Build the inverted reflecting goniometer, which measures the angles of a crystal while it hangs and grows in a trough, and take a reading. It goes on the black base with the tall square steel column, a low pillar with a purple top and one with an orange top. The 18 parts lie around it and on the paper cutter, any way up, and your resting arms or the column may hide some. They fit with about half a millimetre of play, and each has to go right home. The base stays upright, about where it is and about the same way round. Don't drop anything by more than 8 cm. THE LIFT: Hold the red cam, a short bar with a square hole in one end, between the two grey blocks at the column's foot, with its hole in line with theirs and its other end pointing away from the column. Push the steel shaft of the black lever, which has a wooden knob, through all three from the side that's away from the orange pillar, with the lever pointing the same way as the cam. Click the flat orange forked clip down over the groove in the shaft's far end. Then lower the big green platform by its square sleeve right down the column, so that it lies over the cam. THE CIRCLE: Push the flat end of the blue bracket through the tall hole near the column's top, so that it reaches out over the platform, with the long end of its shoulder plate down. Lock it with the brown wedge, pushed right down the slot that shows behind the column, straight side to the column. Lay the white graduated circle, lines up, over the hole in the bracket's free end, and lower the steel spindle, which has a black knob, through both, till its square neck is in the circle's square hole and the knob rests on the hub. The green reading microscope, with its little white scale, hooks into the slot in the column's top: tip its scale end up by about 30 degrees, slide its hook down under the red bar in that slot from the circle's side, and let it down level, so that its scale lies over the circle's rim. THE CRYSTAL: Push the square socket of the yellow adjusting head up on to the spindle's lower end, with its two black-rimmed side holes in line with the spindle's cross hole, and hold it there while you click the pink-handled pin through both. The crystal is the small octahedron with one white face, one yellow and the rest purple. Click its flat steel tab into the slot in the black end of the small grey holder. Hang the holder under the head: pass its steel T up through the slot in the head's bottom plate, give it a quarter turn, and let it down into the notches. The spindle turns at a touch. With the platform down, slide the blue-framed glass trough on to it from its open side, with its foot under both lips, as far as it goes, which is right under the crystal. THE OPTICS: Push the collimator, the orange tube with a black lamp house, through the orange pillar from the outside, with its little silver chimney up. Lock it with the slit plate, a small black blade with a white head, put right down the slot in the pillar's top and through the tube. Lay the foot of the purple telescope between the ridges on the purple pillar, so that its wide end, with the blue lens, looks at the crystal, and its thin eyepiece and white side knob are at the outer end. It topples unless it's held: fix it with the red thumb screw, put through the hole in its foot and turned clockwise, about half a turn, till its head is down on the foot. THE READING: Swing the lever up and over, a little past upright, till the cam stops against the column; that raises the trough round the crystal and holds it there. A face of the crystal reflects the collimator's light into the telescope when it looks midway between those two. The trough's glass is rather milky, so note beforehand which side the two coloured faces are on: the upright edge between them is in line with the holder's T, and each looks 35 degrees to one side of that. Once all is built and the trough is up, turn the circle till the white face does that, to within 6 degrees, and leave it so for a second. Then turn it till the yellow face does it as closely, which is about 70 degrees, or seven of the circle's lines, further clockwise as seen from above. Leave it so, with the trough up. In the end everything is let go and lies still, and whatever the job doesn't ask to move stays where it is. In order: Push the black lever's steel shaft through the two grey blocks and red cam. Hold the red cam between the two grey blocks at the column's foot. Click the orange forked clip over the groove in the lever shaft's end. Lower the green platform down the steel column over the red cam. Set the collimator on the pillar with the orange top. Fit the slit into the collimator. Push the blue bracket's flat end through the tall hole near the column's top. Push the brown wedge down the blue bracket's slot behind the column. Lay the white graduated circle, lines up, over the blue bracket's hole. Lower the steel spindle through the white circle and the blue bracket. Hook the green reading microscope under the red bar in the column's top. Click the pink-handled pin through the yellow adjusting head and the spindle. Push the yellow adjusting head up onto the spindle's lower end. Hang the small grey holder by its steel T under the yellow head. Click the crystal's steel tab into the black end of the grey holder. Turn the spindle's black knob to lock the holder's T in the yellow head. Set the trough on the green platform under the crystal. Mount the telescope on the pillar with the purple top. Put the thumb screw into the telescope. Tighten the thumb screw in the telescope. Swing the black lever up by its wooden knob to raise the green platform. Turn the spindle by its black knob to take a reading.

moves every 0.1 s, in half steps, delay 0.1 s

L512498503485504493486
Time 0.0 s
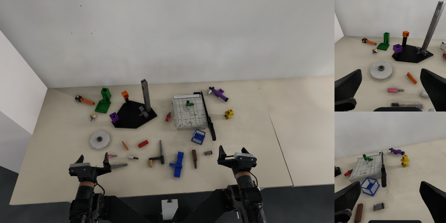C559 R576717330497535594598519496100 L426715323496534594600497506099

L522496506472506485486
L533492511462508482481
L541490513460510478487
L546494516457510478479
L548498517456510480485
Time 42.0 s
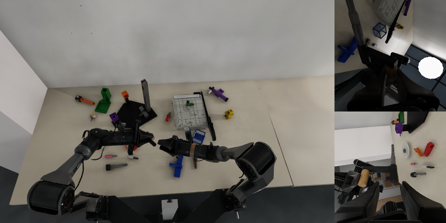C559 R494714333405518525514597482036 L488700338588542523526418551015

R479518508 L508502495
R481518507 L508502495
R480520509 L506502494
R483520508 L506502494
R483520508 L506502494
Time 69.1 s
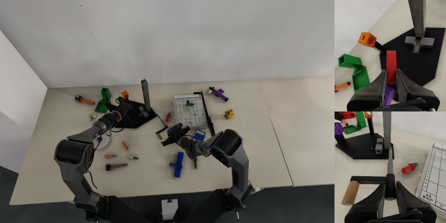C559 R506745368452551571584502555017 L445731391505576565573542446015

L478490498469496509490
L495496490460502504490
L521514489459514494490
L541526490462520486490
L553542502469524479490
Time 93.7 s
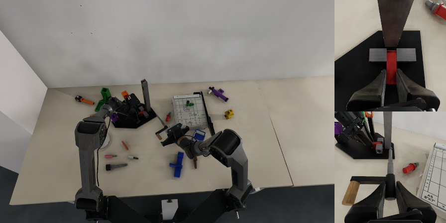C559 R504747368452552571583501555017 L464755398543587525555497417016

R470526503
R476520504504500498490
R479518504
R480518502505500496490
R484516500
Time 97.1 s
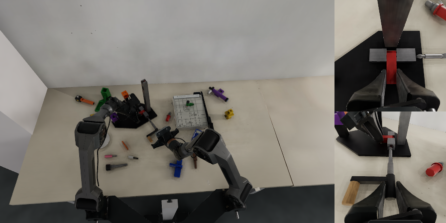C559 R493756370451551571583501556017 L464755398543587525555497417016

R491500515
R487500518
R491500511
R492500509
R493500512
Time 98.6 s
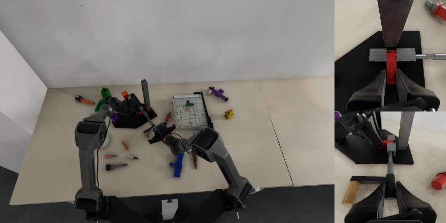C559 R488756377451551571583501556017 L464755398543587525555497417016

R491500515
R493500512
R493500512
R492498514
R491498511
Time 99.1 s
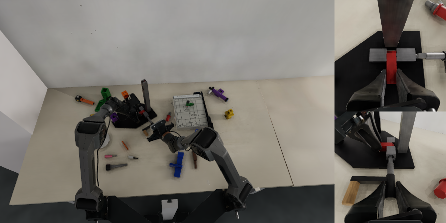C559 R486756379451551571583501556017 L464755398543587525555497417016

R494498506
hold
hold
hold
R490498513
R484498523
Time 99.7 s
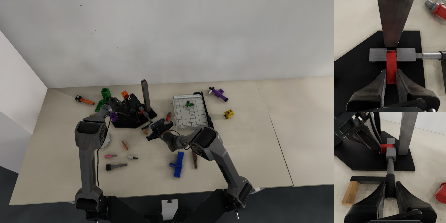C559 R485757381451552570583501556017 L463755398543587525555497417016

R485498521
R486498519
R487498518
R488498516
R488498516
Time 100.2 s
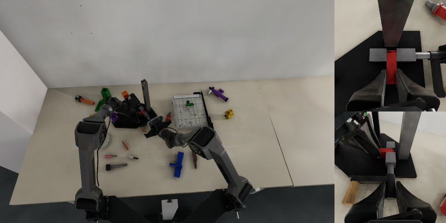C559 R482757385451552570583501556017 L464755398543587525555497417016

R493498512
R493498512
R492498514
R491496511
R494498506
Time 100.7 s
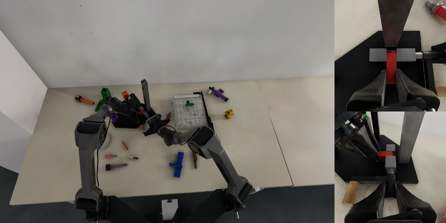C559 R481757387451552570583501556017 L464755398543587525555497417016

R495498504
R496498502
R496498502
R496498502
R496498502
R496498502
R498498503
R498498503
R496498502
R496498502
R496498502
R496498502
R493498508
R490498513
R489498514
R486498515
R489498514
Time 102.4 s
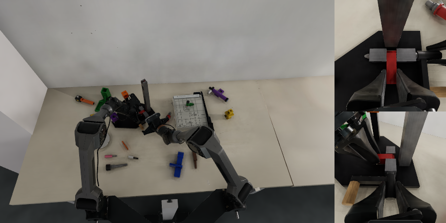C559 R479757390451552570583501556017 L464755398543587525555497417016

R493498512
R495498509
R493498508
R494498506
R494498506
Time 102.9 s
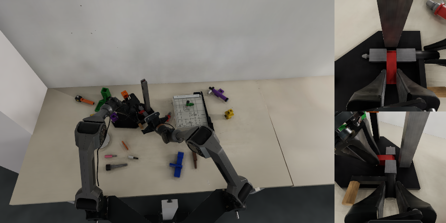C559 R479757390451552570583501556017 L463755398542587526555498417016

R494498506
R494498506
R494498506
R494498506
R494498506
R494498506
R494498506
R494498506
R494498506
R498500503
R500500500500500500490 L500500500
L500500500500500500514
L500500500500500500514
L500500500500498500511
hold
L498504499
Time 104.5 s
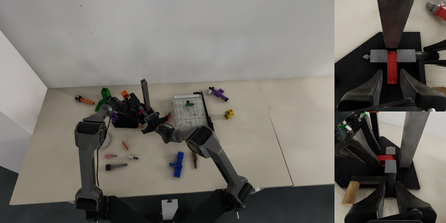C559 R479757390452552570583501556017 L463754399542587526555498417028

L498506499
L499508497
L499506497
L498506499
L498508499
L498506499
L498506499
L499508497
L499506497
L498506499
L498508499
L498508499
L498506499
L498506499
L487484490
L476462481
L476444467501508510500
L480440453505516519500
L483444443506522529500
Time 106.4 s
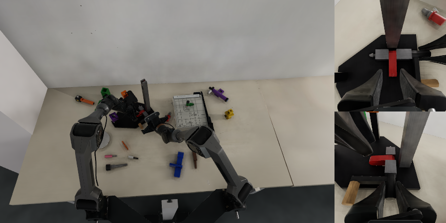C559 R479757390452552570583501556017 L460744396540587528553503415028

L488448439505526534500
L491450438509526536500
L488450439510526537500
L483452443510524537500
L478452447512522538500
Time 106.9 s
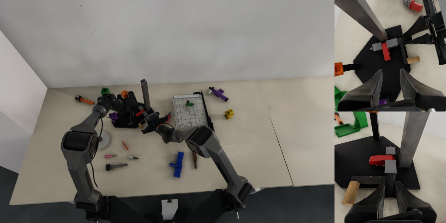C559 R479757390452552570583501556017 L457729385524592530533522408028

L479464445509522538500
L480476444508522540500
L486500442504524540500
L489520442499526539500
L496544441495528539500
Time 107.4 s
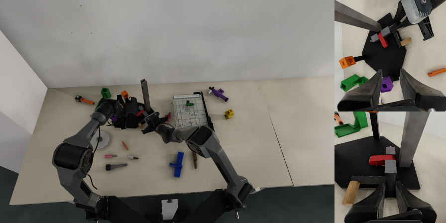C559 R479757390452552570583501556017 L453722375505594535509534407028

L500558442491530539500
L503564441489530538500
L503564445490530536500
L502562447491532534500
L503560448491534534500
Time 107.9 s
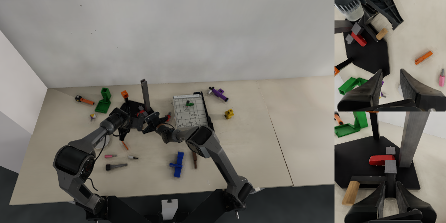C559 R479757390452552570583501556017 L453732363488595529481527405028

L502558450494534534500
L501556452495536532500
L500554453493536531500
L499552455493538531500
L499550455493538531500
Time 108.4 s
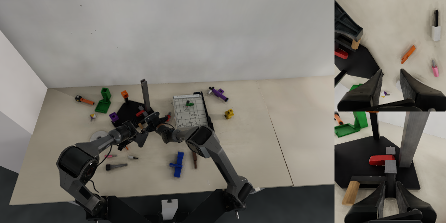C559 R479757390452552570583501556017 L452740354475592530454517413028

L498548457494538529500
L500536469495528520500
L499534474496526518500
L499532474497526517500
L499532471497526517500
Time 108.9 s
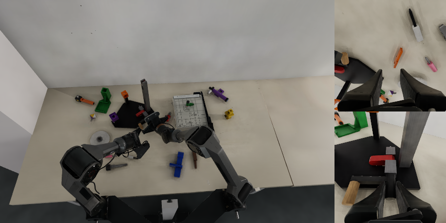C559 R479757390452552570583501556017 L453744348469588535436508424028

L497528477494520513500
L498526480494518513500
L499526478494518513500
L498528476494520513500
L498526476494520513500
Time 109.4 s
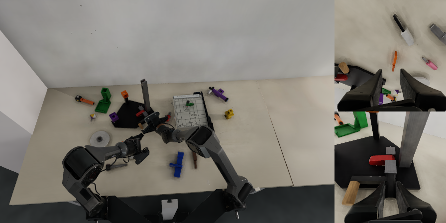C559 R479757390452552570583501556017 L452746346467586538428503431028

L497526477494518513500
L499522483497514510500
L497520486496508507500
L496518491495506504500
L496518491495504504500
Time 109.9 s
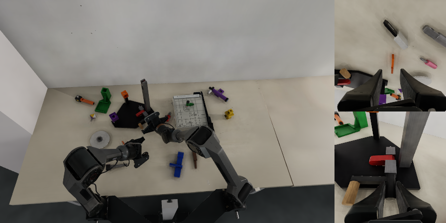C559 R479757390452552570583501556017 L453747344467585541423500437028

L496518491495504504500
L495518490495504504500
L495518490495504504500
L495518490495504504500
L496518491495504504500
L496516491495504504500
L496514491
L498512492
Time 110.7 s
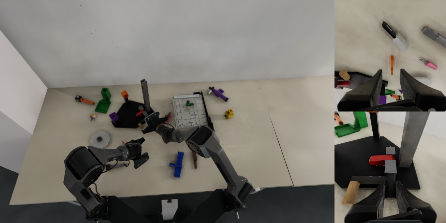C559 R479757390452552570583501556017 L452748344467585540422499438028

L498510492
L499510495
L499510495
L499510495
L499510495
L499510495
L499508495
L499506495
L499504497
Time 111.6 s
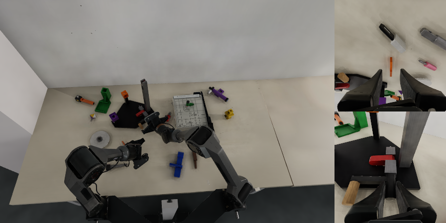C559 R479757390452552570583501556017 L452749343466585540421498438028

hold
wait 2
L497514505
L491526511
L489530514
L489520510
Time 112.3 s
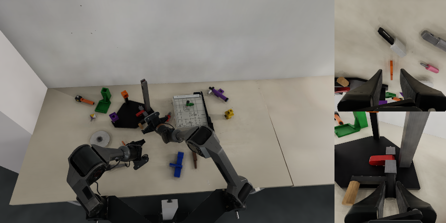C559 R479757390452552570583501556017 L452752344466585540420497440028

L492516509
L490514508
L489516510
L489514510
L489514510
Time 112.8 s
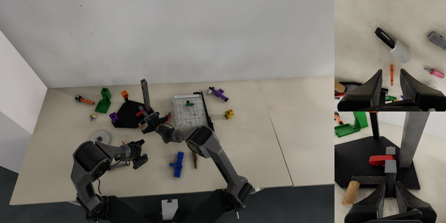C559 R479757390452552570583501556017 L451756345467585540420497440028

L489514510
L491512506
L493506503
L495502501
L495500501
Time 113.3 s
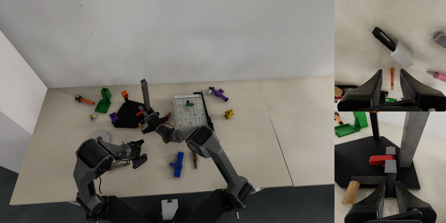C559 R479757390452552570583501556017 L450758346467585540420497440028

L495500501
L495500501
L496500502
hold
hold
L500500500501498498471
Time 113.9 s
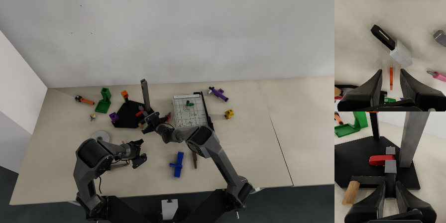C559 R479757390452552570583501556017 L449758346466585540421497439028

L500500500501498498471
L500500500500498500486
hold
hold
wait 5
L499500502500500500521
